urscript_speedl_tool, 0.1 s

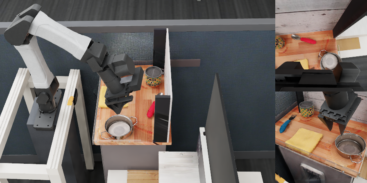R -77 1020 911, 42 91 -7, -15 -1 -99, 41. Camera 1093, 0 72 70, 100 1 0

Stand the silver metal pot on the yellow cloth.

speedl(in_tool([-0.008, 0.000, 0.009, 0.00, 0.00, 0.00]), a=5)
rq_move(116)
